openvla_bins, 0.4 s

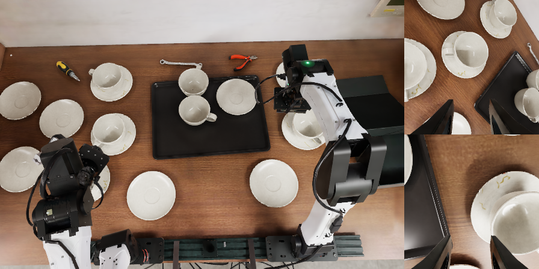R 265 -82 871, 12 24 96, 99 4 -13, 36. L -278 51 711, -16 -33 93, 60 -78 -18, 35. Camera 920, -1 -35 -94

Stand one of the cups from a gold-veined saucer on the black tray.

138 141 146 125 129 128 98 128 128 128 128 128 128 96
